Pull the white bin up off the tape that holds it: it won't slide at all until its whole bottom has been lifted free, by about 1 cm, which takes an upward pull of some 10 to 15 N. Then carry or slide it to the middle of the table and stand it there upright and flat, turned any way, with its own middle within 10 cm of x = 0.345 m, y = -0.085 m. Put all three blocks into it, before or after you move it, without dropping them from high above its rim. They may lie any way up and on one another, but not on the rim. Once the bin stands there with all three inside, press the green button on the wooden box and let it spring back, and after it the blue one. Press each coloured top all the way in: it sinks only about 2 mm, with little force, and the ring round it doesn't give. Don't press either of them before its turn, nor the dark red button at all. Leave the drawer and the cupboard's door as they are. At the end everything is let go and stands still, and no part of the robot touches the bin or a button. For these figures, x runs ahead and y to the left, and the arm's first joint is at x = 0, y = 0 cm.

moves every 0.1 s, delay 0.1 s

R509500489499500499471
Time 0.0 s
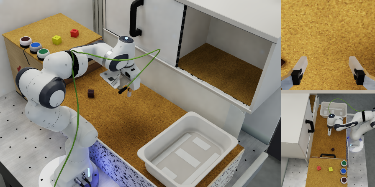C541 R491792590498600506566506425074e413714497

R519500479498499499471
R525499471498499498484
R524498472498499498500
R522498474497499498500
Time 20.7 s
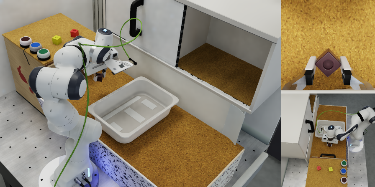C541 R458794618488598513574500567044e430710498

R524489478
R525489477
R525492476
R525493476
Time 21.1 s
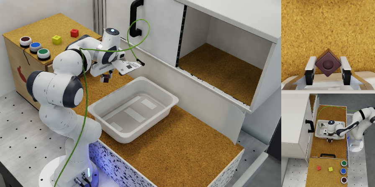C541 R468789609488598513574500567044e428712492

R525496477
R526498477
R526501476
R525503476
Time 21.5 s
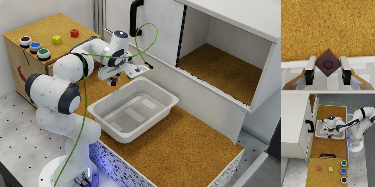C541 R479788600488598513574500567044e426714489

R524505476
R524507477
R523512478
R522515479
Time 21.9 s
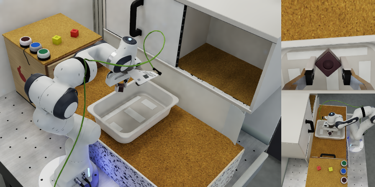C541 R489791591488598513574500567044e426715487

R517523485
R512529489
R506533495
R504531497
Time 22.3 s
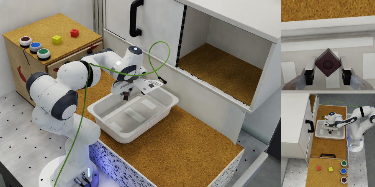C541 R494804586488598513574500567045e427714488

R502517498
R502514499
R501514499
R501516499
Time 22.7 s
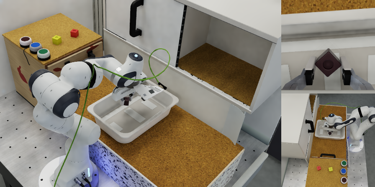C541 R494810585488598513574500567045e428713490

R500514500
R500509500
R500510499
R500508500
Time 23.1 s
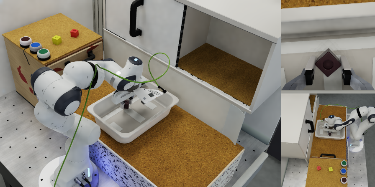C541 R494814585488598513574500567045e429712492

R500506500
R500507500
R500509500
R500507500
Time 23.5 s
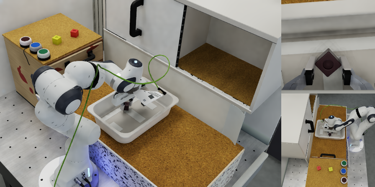C541 R494817585488598513574500567045e430712493

R499503501
hold
hold
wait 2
R500500500500500500522
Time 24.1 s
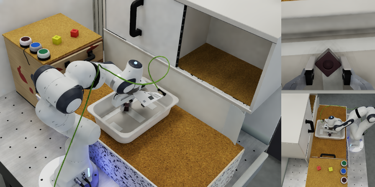C541 R494817585488598513574500567045e431712493

R500500499500500500522
R500499499500500500519
R500498500
R500483500
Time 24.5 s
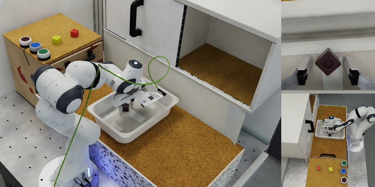C541 R494817585488598513574500567065e430712492

R499468500
R493451504499499500500
R488447507
R477452517498498499500
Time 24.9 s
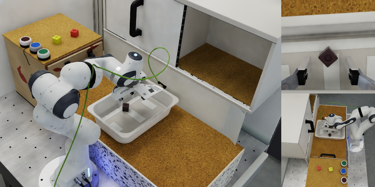C541 R491798588489598513573499568065e427714488

R469458523498497499500
R468470524498497499500
R473477520498498499500
R478481517498498499500
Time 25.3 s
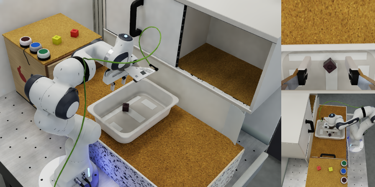C541 R479786597490599511570500572065e427715487

R476482519498497499500
R476482520
R477483519499498500500
R476484519498498499500
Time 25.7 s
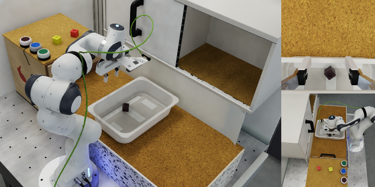C541 R471779604490599510567500574065e428713489

R475484520498498499500
R475485520498497499500
R476485519499497499500
R475486519498498499500
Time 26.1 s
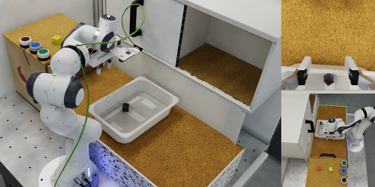C541 R461773612491599507564500577065e429712494

R474486521498498499500
R475487521498498499500
R475487521499498499500
R473488520499497499500
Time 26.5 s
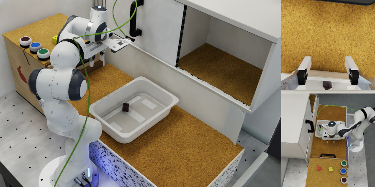C541 R449767622493600506560500580065e431709501

R473489521499497499500
R474490521498498499500
R474491521498498499500
R474491521498498498500
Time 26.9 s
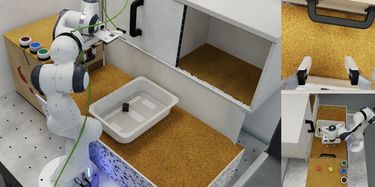C541 R439764630494600504557500582065e431708508

R474491522499497498500
R474492521499497498500
R473492521498498499500
R474494521498498498500
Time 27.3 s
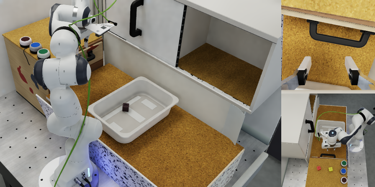C541 R428760638495600503554500584065e432707517

R474494523498497498500
R474495522499497498500
R473494522499498499500
R474495521499498498500
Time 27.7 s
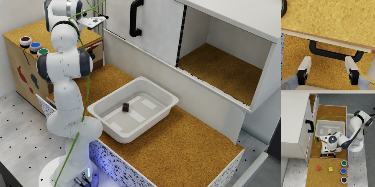C541 R418758648497600502550500587065e433707528

R476497520498498498500
R486499512
R489498510499499499500
R489498509
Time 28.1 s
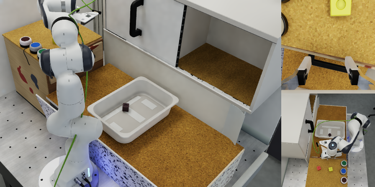C541 R411758653499600500548500588065e433709537

R487498510500498499500
R490500509
R494499507
R492499506
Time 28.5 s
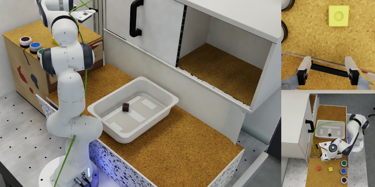C541 R406757657499600501546500589065e433710541

R494500505499499499500
R495500505
R495499504
R494500505
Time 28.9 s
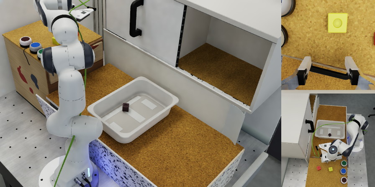C541 R404757659499600500545500589065e433710544

R495500504
R497500503
hold
hold
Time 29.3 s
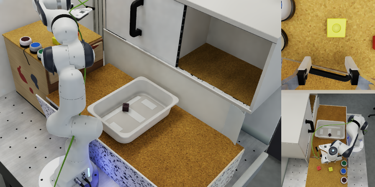C541 R402757660499600500545500589065e433711546

hold
R490503509
R480506519
R475509524
R479507522
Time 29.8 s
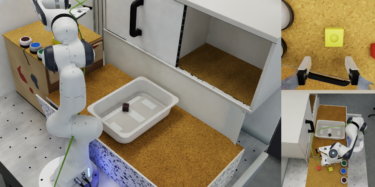C541 R396760666500600500545500589065e432713551

R489501511
R493507506
R496513504
R496514505
